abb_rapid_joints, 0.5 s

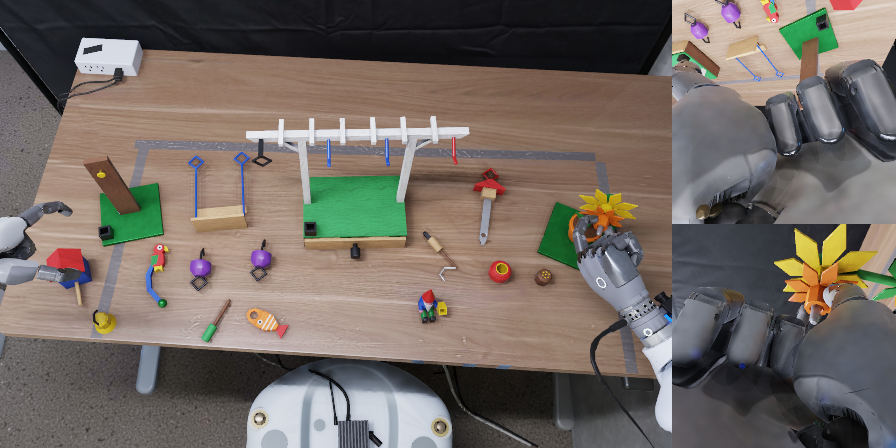R joints -82 -55 1 -82 -112 -29 -48, 518 -434 164, 95 -27 -12, -30 -81 -51, 20, tips -44 -151 233, -42 -179 234, -20 -146 137, 1 -146 132, 19 -154 122. L joints 118 51 -64 -114 -6 -12 -38, 370 471 279, 16 -51 -85, 93 37 -5, 96, tips -48 118 233, -51 231 232, -8 146 136, 12 148 131, 31 153 121. Camera 26 25 1133, 43 2 -90, 5 -100 0
T_ROB_R: MoveAbsJ [-82.2,-54.7,1.2,-82.4,-111.8,-29.0,-47.5], vmax, fine, tool0;
T_ROB_R: g_MoveTo 20.3;
T_ROB_R: Set_thumb [-44.3,-151.4,233.0];
T_ROB_R: Set_index [-42.1,-178.8,233.9];
T_ROB_R: Set_middle [-20.3,-145.7,137.1];
T_ROB_R: Set_ring [0.6,-146.2,131.6];
T_ROB_R: Set_little [19.5,-153.7,122.0];
T_ROB_L: MoveAbsJ [117.6,50.5,-64.2,-113.5,-6.1,-11.9,-38.2], vmax, fine, tool0;
T_ROB_L: g_MoveTo 95.9;
T_ROB_L: Set_thumb [-48.3,117.7,233.3];
T_ROB_L: Set_index [-50.9,230.9,231.6];
T_ROB_L: Set_middle [-7.8,146.1,136.1];
T_ROB_L: Set_ring [12.4,147.8,130.6];
T_ROB_L: Set_little [31.0,153.5,120.7];

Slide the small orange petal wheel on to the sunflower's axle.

T_ROB_R: MoveAbsJ [-81.9,-54.7,1.1,-82.1,-111.7,-29.0,-47.7], vmax, fine, tool0;
T_ROB_R: g_MoveTo 29.3;
T_ROB_R: Set_thumb [-45.9,-147.7,234.5];
T_ROB_R: Set_index [-42.5,-180.1,234.3];
T_ROB_L: g_MoveTo 96.0;
